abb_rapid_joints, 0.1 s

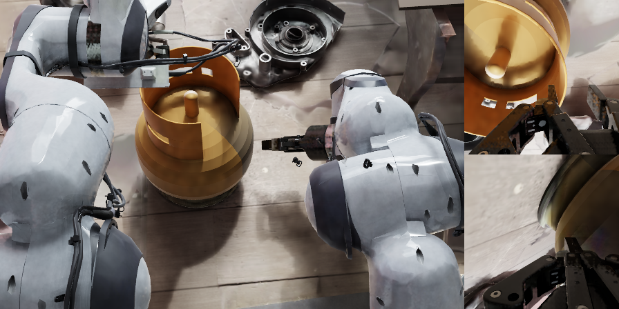R joints 16 32 -20 -119 98 122 -94, 635 -116 -5, 40 74 -54, -38 67 64, 1. L joints -11 8 3 -104 0 124 -7, 648 141 245, 20 -1 -98, 5 100 0, 39. Camera -117 42 1144, 54 -6 -84, -10 -99 0
T_ROB_R: MoveAbsJ [16.0,31.7,-20.4,-118.9,98.3,122.3,-94.2], vmax, fine, tool0;
T_ROB_R: g_MoveTo 0.6;
T_ROB_L: MoveAbsJ [-11.3,8.0,3.5,-103.6,0.0,123.7,-7.0], vmax, fine, tool0;
T_ROB_L: g_MoveTo 38.7;

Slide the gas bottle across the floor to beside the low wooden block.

T_ROB_R: MoveAbsJ [16.4,31.7,-20.4,-119.0,98.7,122.6,-94.4], vmax, fine, tool0;
T_ROB_R: g_MoveTo 0.4;
T_ROB_L: MoveAbsJ [-11.3,8.3,3.4,-104.5,-0.1,124.8,-7.1], vmax, fine, tool0;
T_ROB_L: g_MoveTo 39.2;
